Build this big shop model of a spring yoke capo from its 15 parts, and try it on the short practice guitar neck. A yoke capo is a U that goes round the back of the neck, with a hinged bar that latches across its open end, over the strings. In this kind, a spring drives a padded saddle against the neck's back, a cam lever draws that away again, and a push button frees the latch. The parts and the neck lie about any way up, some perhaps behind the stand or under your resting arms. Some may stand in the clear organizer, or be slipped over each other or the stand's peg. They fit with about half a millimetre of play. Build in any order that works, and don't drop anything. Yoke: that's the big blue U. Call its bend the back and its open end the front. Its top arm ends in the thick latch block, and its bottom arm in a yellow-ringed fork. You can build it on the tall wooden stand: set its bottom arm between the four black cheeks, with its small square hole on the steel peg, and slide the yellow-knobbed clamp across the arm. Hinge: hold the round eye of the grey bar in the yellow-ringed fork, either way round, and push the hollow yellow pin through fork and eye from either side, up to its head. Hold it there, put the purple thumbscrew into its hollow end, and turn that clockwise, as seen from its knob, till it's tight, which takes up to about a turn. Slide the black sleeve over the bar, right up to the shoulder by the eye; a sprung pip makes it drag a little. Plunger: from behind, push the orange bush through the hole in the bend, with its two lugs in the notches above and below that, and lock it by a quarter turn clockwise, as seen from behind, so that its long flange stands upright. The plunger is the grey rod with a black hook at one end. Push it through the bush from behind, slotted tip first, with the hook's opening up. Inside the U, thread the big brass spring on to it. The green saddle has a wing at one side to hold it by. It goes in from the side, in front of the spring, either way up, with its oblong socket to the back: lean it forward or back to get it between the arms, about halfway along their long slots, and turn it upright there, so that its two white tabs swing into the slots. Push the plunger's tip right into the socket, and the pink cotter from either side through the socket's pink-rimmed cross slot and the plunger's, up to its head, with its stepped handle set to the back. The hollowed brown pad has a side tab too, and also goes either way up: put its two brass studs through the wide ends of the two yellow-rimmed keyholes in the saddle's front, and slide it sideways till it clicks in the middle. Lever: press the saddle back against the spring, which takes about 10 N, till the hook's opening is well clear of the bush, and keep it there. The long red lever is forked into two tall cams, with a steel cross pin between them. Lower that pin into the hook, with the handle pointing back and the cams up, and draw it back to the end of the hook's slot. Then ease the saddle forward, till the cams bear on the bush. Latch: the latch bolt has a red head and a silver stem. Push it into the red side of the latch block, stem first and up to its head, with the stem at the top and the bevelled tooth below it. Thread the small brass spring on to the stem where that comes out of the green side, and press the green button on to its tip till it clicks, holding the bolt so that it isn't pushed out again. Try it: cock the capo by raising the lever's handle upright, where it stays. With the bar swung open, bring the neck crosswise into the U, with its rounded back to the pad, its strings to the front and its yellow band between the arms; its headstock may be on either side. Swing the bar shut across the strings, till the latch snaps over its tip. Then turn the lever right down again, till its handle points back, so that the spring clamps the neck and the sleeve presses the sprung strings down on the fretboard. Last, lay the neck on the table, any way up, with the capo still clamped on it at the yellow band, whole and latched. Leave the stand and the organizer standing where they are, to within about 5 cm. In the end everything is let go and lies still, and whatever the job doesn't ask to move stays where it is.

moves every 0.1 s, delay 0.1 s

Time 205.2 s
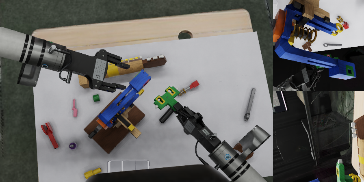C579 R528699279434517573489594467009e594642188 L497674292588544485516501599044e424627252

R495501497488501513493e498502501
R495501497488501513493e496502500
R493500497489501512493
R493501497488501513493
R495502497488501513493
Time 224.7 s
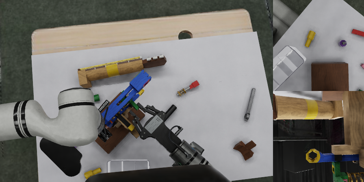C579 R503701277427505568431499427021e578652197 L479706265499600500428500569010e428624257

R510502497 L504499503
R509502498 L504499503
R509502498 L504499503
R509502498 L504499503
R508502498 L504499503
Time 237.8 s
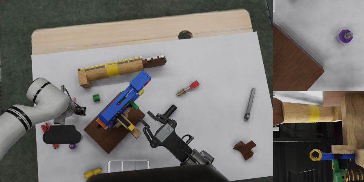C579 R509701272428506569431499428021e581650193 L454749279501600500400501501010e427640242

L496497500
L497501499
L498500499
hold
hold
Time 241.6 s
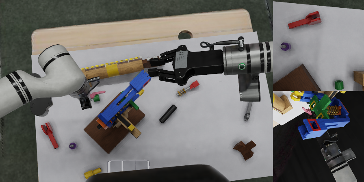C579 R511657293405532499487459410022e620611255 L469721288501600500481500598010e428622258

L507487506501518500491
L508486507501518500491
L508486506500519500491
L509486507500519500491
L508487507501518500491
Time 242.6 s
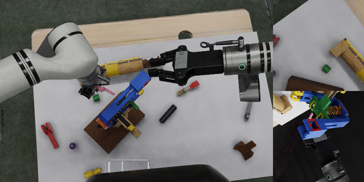C579 R511657293405532499487459410022e620612254 L477708293500600500551500586010e434612265

L508489504500514500491
L506492503500510500491
L506495500500505500491
L506497498500503500491
L507498497500503500491
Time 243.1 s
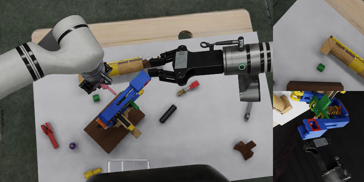C579 R511657293405532499487459410022e620612254 L479704295500600500566500575010e436610266

L508498496500503499491
L507498496500503499491e502504499
L506499498
L503501498
L502500499
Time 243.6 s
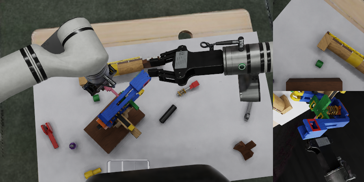C579 R511657293405532499487459410022e620612254 L482703293501600500569500573010e436610266

hold
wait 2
L503500500501501500491
L504499499502501500491
L504500498
L503500498
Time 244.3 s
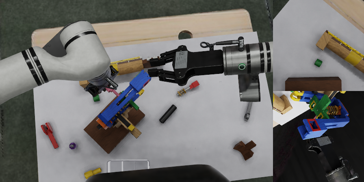C579 R511657293405532499487459410022e620612254 L483703292501600501569499572010e437610266

L503500498
L504501497
L503501498
L502500498
hold
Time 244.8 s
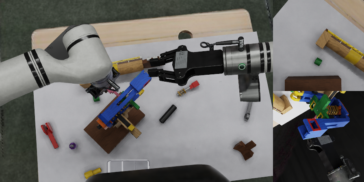C579 R511657293405532499487459410022e620612254 L484703292501600501569498572010e437611266

hold
hold
L502500499
L503499497
L505499495
L508500494
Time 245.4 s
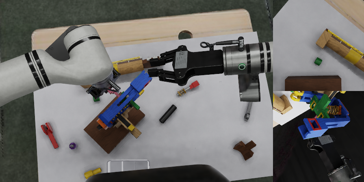C579 R511657293405532499487459410022e620612254 L484703291500600502569498573010e437610266

L510501492
L510500491
L507500493
L507500494
L508500493
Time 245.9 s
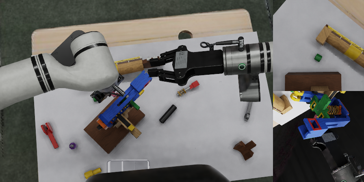C579 R511657293405532499487459410022e620612254 L487703289500600502569498573010e438611267

L506500495
L507500495
L507500494
L507500494
L506500495
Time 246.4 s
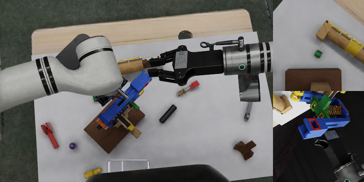C579 R511657293405532499487459410022e620612254 L488703287500600502569499573010e439611267

L506500495
L507500494
L507500494
L507501495
L507501495
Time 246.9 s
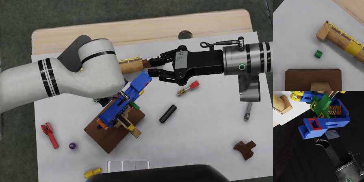C579 R511657293405532499487459410022e620612254 L489703287499600503569499573010e440611267

L507500494
L507500494
L507500495
L507500495
L507500494
L504500497500501499514
L500500500500500500514
L500491500500500500510
L499481501
L501477501
L500477501
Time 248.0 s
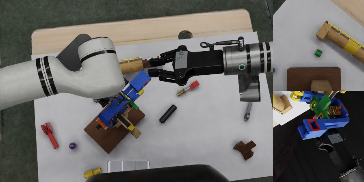C579 R511657293405532499487459410022e620612254 L489698286499600503569499572022e440609267

L500486501
L500495501
hold
hold
hold
R509511494503497494540
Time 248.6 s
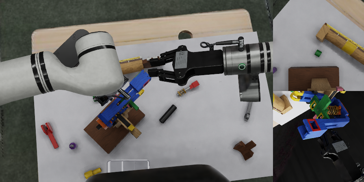C579 R511657293405532499487459410022e620612255 L489694286499600503569498572022e439606268

R517522487506493489540
R515518489506494491528
R515517489506493491510
R519523486507492489500
R515518489505494491500
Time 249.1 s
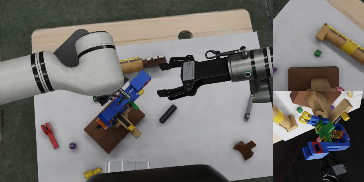C579 R518667287412547493491469405062e622607255 L489694286499600503569498572022e439606268

R515518489505494491500
R519522487507492489500
R515518490506494491500
R515517491506494491500e501496499
R519523488507492488500e501495499
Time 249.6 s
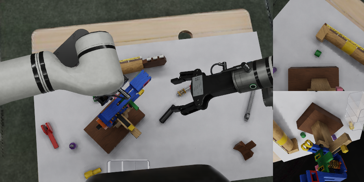C579 R526677281422562488498479402063e623602255 L489693286499600503569498572022e439606268

R516518490505493491500
R515517490505494491500
R519523487507492489500
R515517490506493492500
R515517492506494491500
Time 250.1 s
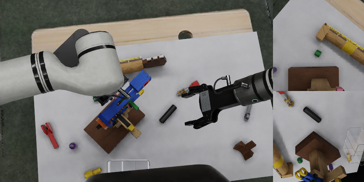C579 R535687274437576486509489401063e623598256 L489693286499600503569498572022e439606268

R519522488507492488500
R515517491506493491500
R514516493506494492500
R518522488507492489500
R514516490506493492500
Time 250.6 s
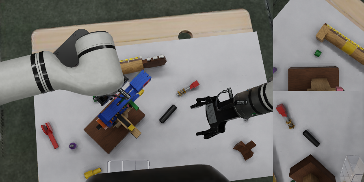C579 R543698268453588487518496402063e621595258 L489693286499600503569498572022e439606268

R513515493507492492500e498503503
R519522489507492489500e497510503
R514518488505492492500
R513517489505492492500
R518522486507491489500
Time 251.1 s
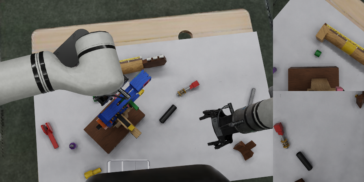C579 R552707263470595492530502405063e619597260 L489693286499600503569498572022e439606268

R513517488505492492500e501526494
R512517489505492492500e501532490
R518523485506492489500
R513517486504493492500
R512517488505493492500
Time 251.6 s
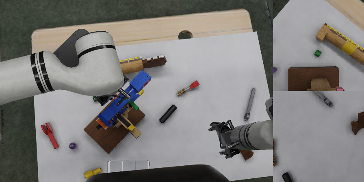C579 R561717257488599500543505410063e618612258 L489693286499600503569498572022e439606268

R517522486507492489500e495543478
R511517486504493492500e497539474
R510517486504494493500
R518522487507493489500
R513517487504494492500e493529472
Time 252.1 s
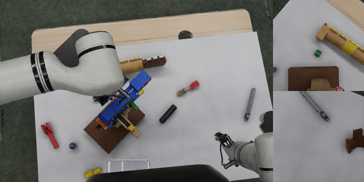C579 R569727251505599510555505417063e615628249 L489693286499600503569498572022e439606268

R509516489504494493500e494526466
R515518487505495491500
R512517485504494492500
R505509495503497496500e496512474
R504507495502498497500e498510470
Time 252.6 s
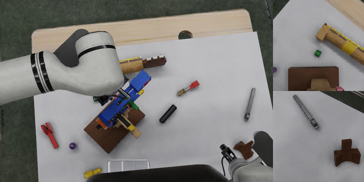C579 R576736245518596519565503424063e611639237 L489693286499600503569498572022e439606268

R507509493503498496500
R507509492502497495500
R505507495502498497500
R503505496502498498500e498504473
R503505497501498498500e498504469
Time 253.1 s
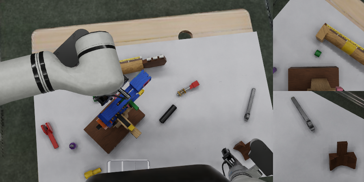C579 R579739243524594524568502427063e609643227 L489693286499600503569498572022e439606268

R502505494501500498500
R502505496501499498500
R502504497501498498500
R502503498e497500476
R500502498e498500477
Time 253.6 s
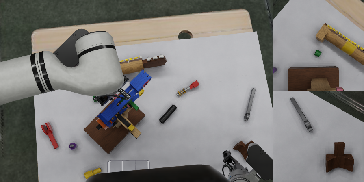C579 R581742242527592527571500429063e608645219 L489693286499600503569498572022e439606268

R500501497
hold
hold
R509507509
R516512517
R520511518e507494496
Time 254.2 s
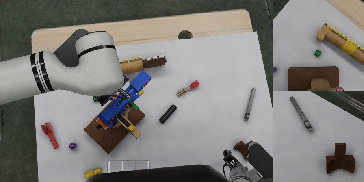C579 R583744244526593527570501429063e608644215 L489693286499600503569498572022e439606268

R512508511e503496488
R509509504
R507511505
R506510506
R504507505e498501492
